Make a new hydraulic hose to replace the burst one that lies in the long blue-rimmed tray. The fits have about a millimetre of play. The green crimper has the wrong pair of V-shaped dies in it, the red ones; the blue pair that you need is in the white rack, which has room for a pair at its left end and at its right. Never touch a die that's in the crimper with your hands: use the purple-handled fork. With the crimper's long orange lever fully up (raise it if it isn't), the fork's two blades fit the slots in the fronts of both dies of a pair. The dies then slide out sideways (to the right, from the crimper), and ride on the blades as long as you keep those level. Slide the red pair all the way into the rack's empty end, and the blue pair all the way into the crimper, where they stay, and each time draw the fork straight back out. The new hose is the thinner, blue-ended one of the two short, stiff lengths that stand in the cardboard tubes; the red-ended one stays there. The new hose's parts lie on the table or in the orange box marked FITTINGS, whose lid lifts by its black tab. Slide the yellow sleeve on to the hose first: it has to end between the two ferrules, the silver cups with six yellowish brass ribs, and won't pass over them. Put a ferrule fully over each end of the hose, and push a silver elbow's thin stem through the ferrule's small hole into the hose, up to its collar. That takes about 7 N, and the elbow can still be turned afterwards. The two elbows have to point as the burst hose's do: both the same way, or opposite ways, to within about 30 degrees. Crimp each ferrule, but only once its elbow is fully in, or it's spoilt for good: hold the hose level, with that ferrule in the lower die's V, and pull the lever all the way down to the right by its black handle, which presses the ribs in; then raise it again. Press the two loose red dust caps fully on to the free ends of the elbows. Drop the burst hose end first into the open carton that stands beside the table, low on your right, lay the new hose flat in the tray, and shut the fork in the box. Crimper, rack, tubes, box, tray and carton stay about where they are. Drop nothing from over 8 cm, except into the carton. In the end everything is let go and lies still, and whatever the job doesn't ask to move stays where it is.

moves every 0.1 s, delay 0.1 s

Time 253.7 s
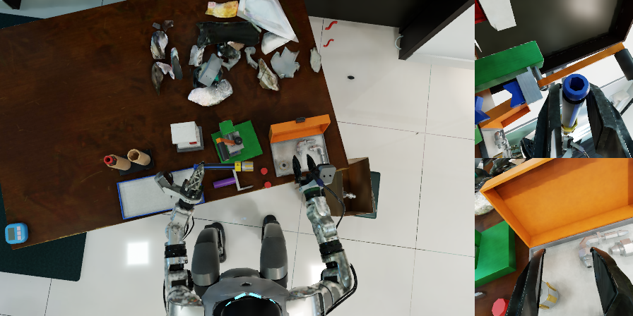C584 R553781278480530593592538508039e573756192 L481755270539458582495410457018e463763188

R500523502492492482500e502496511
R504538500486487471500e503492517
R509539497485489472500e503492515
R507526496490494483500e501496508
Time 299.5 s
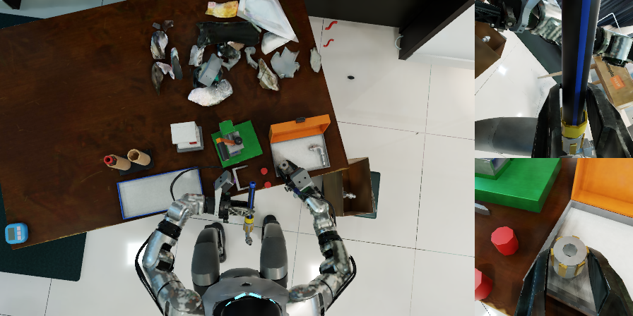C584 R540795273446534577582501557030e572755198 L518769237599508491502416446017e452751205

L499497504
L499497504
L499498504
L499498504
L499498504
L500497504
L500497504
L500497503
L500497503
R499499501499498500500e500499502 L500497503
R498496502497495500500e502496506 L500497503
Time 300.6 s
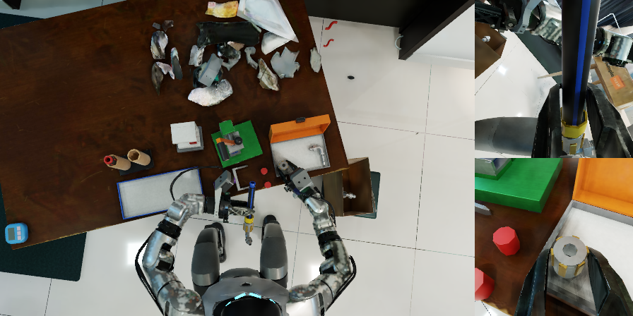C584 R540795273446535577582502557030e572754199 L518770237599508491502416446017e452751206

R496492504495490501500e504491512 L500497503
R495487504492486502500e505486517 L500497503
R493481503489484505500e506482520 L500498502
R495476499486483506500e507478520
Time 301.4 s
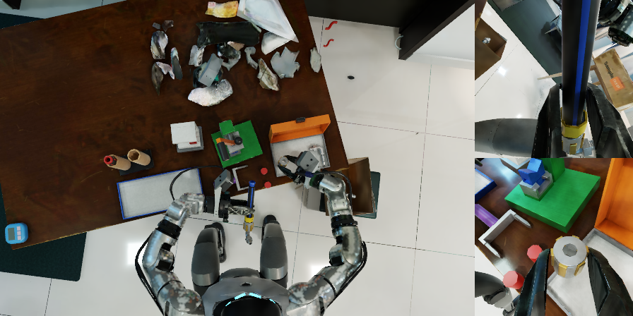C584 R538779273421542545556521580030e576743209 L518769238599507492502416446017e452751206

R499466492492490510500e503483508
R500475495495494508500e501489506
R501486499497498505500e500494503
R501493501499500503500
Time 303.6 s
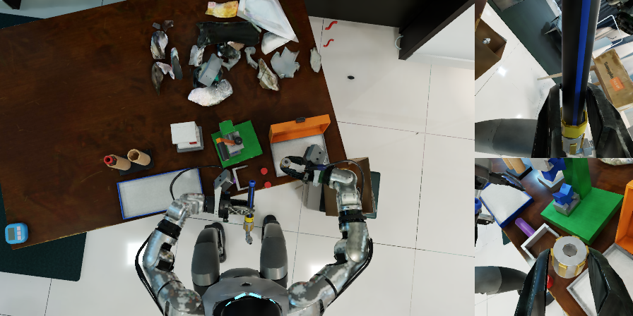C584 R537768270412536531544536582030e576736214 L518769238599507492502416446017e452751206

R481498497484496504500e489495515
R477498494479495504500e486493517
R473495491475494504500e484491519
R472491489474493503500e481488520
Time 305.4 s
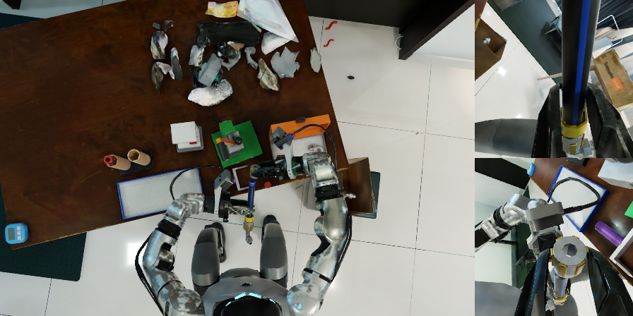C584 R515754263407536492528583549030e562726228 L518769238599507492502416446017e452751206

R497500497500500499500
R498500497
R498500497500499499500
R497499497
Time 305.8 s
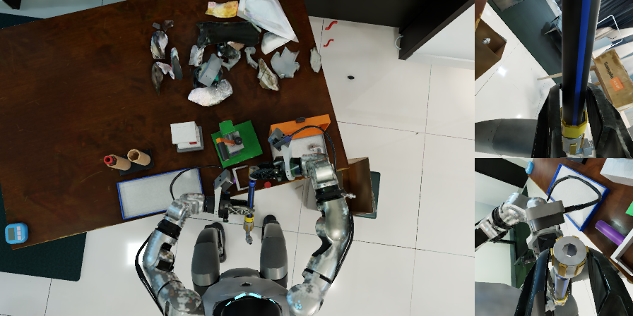C584 R514754262407537491528582549030e563726228 L518769238599507492502416446017e452751206

R498500499
R499499499
hold
hold
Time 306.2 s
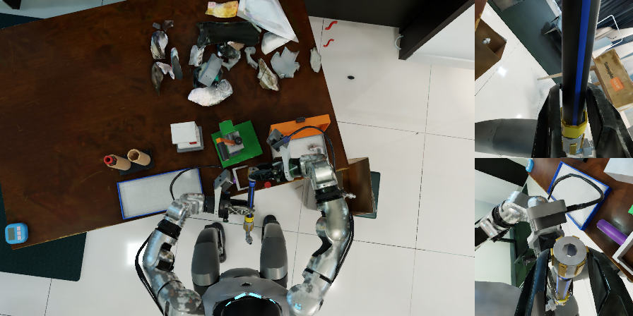C584 R514754262408537491528582550030e563726227 L518769238599507492502416446017e452751206

R500500499
R500501497
R500503495500501500500
R500503494
R499501495
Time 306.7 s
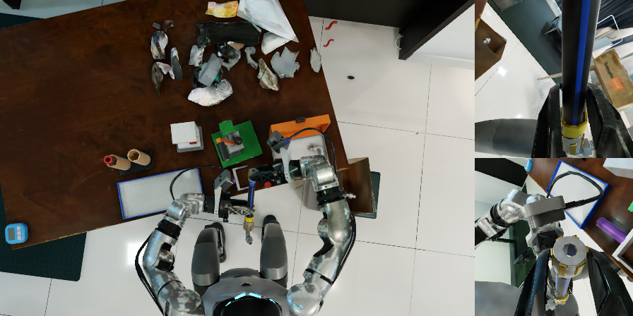C584 R514756261408538491529582549030e564727226 L518769238599507492502416446017e452751206

R498500496
R499501495
R499502495
R499502495
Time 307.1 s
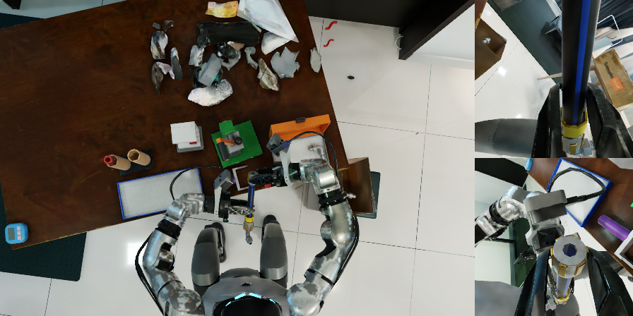C584 R514757258408538491529582549030e567728225 L518769238599507492502416446017e452751206

R499502496
R500501496
R499501497
R499501497
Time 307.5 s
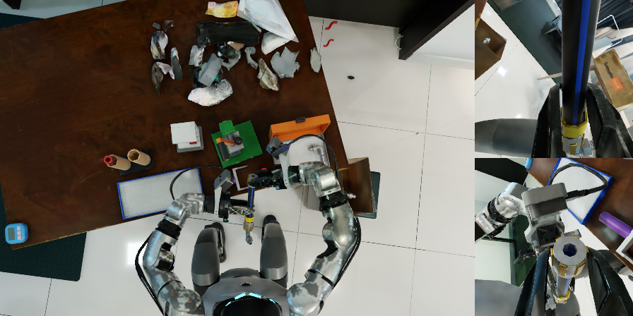C584 R514758257408538491529582549030e568729224 L518769238599507492502416446017e452751206

R500501497
R500500497
hold
R500500499
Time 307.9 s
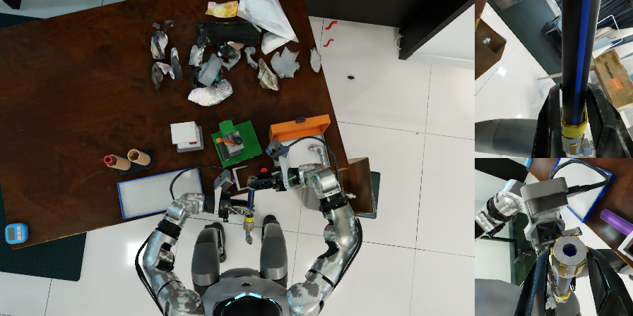C584 R513758256408538491529582549030e569730223 L518769238599507492502416446017e452751206

R500501498
R500501498
R499500498
R500500498
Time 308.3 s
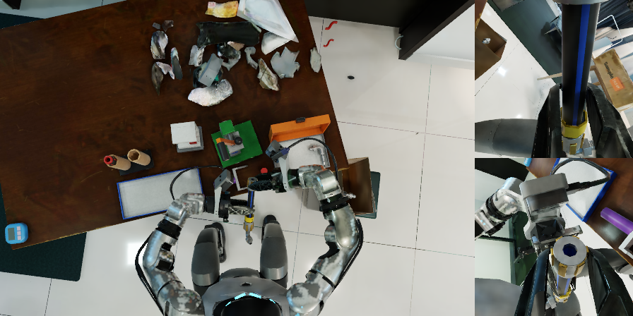C584 R513759255408538491529582549030e569730222 L518769238599507492502416446017e452751206

R500500498
R500501498
R500501498
hold
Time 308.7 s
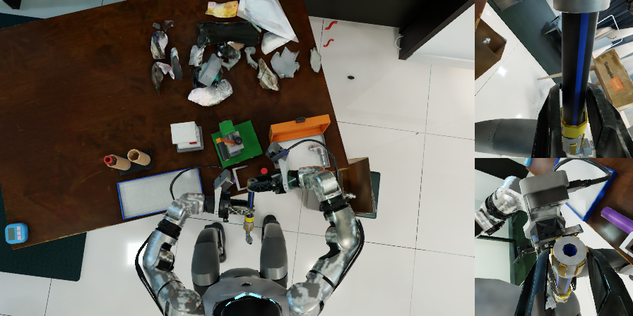C584 R513759254408538492529582550030e570731222 L518769238599507492502416446017e452751206

hold
hold
hold
R500500499500500500522
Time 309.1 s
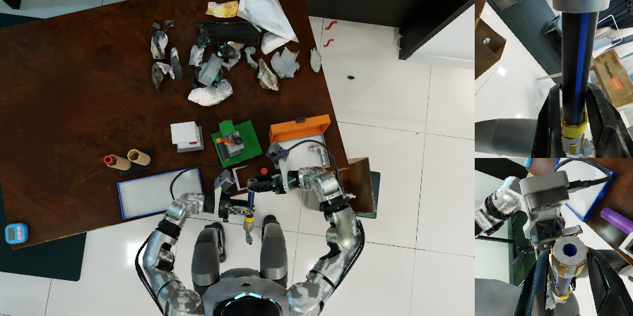C584 R513759254408537492529582550030e570731221 L518769238599507492501416446017e452751206

R500500499500500500522
R500500501500500500513
R500499502
R500499502
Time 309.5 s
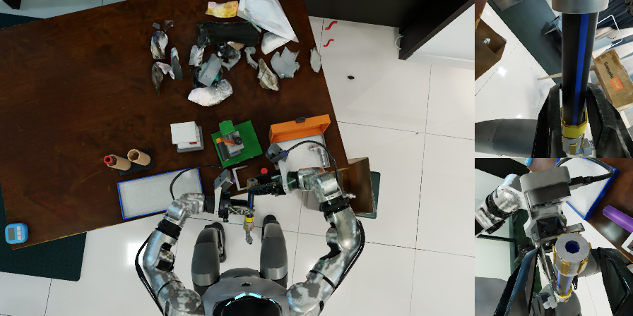C584 R513759253408537491528582549050e571731221 L518769238599507492502416446017e452751206

R500500502
R500500502
R500500502
R500500502
R500500502
R500500502
R500500502
R500500502
R500500502
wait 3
R513495506503504495500e506495496
R538486514507511488500e517486489
R546481515509513485500e520483486
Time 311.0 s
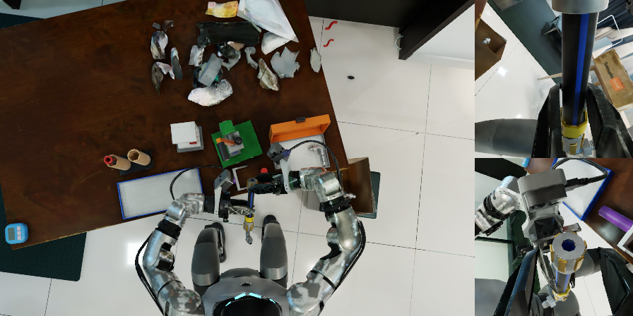C584 R516759255409541495533580550050e571730221 L518769238599507492502416446017e452751206

R529487508506508491500e512490490
R509495501502502497500
hold
hold
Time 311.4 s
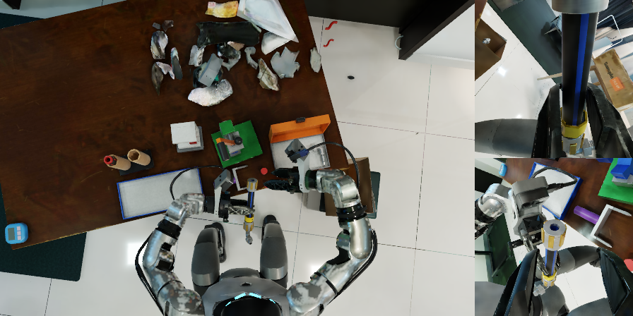C584 R526754258413550506545573551050e576727218 L518769238599507492502416446017e452751206

hold
hold
hold
hold
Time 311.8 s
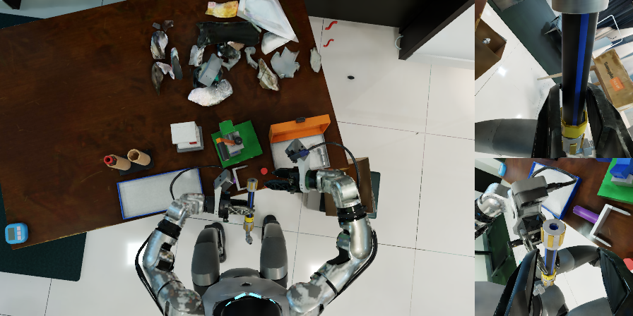C584 R526754258414550506546573551050e576727217 L518769238599507492502416446017e452751206

R502505503501501498500e500502500
R507515509504505494500e500506499
R514528519508509488500e500513497
R523539529513514482500e500519495
R533544537517518478500e499523492
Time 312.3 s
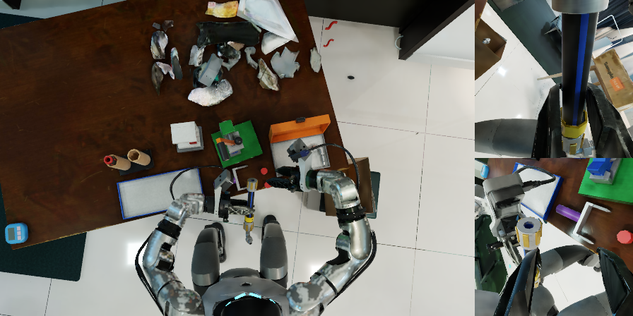C584 R530764263421560517559563551050e576731216 L518769238599507492502416446017e452751206

R545544540519522475500e500525489
R555540540520524473500e500525486
R563532537520526472500e500524484
R566524530519526473500e500522483
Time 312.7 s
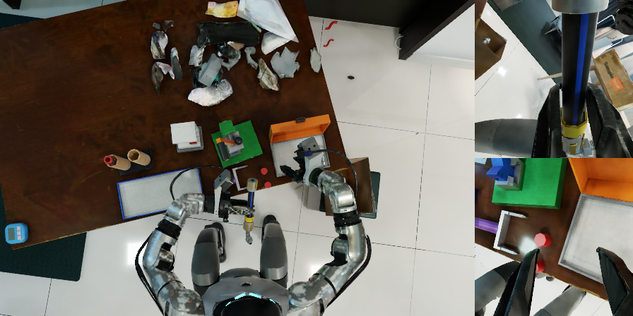C584 R545779273447572544583536542050e576739212 L518769238599507492502416446017e452751206

R563516521517524476500e500519483
R554508514514520480500e500514486
R536501509509513487500e499509491
R517497506505506493500e499504497
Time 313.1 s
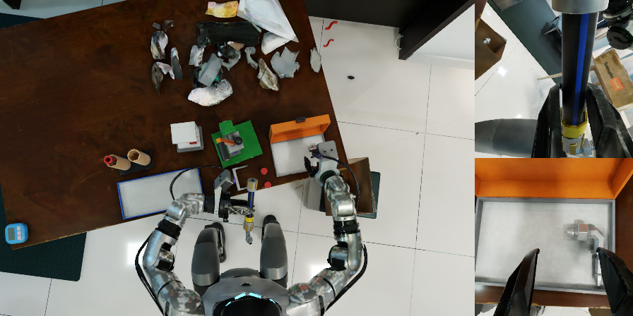C584 R565787279482573566598506520050e576745207 L518769238599507492502416446017e452751206

R506497503503501497500
hold
hold
hold
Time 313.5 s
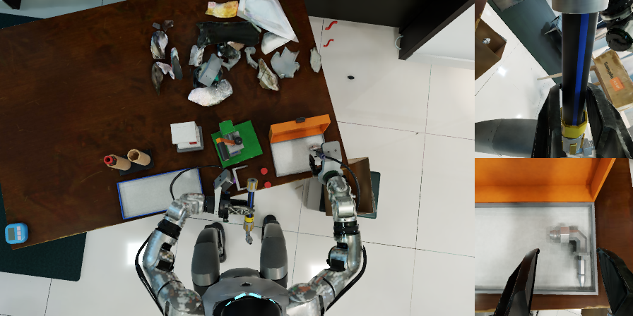C584 R568786280486571569598503517050e576746206 L518769238599507492502416446017e452751206

hold
hold
hold
hold
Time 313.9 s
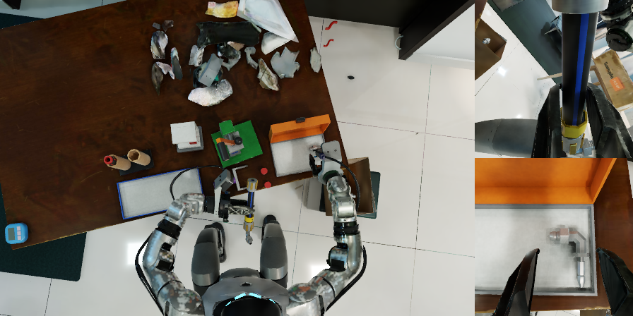C584 R568786280486571569598502518050e576746206 L518769238599507492502416446017e452751206

hold
R499506502499500499500
R499510504
R500512505498501499500
R500511505
R499510505498500500500
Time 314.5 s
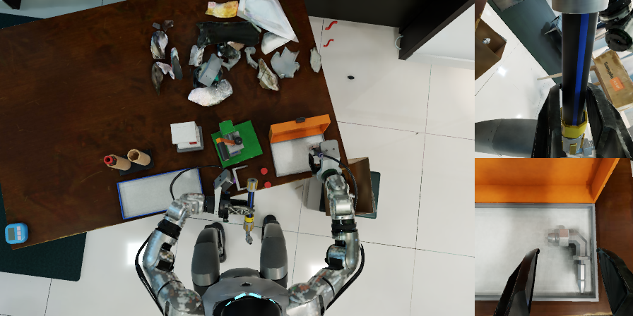C584 R568789282488572568599500517050e574747207 L518769238599507492502416446017e452751206

R499510504
R498509504498500500500
R498508504
R498507504
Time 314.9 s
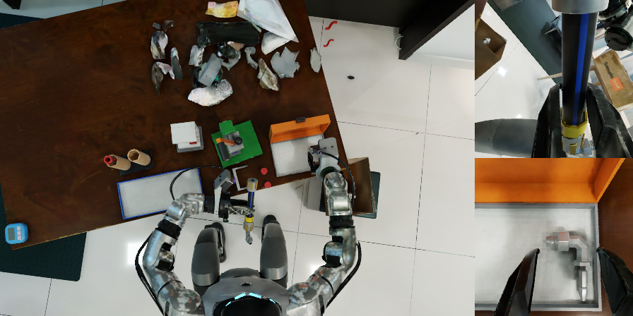C584 R568792283488573567599501517050e573747210 L518769238599507492502416446017e452751206

R499507503498500500500
R498506503
R498505502
R497505502
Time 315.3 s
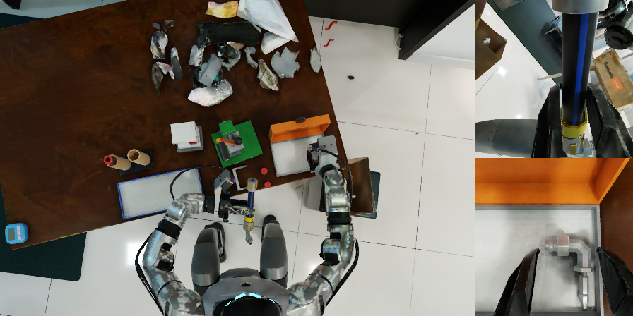C584 R568794284489574566599500517050e571747211 L518769238599507492502416446017e452751206

R497504503
R497503503
R498503503
R497503503
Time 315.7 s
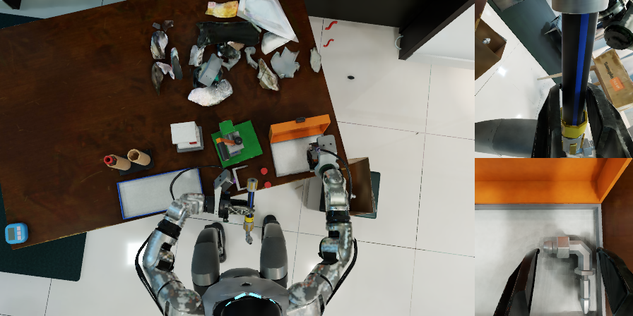C584 R568795284489574566599500516050e570747212 L518769238599507492502416446017e452751206

R496503503
R497503503
R497503503
R497503503
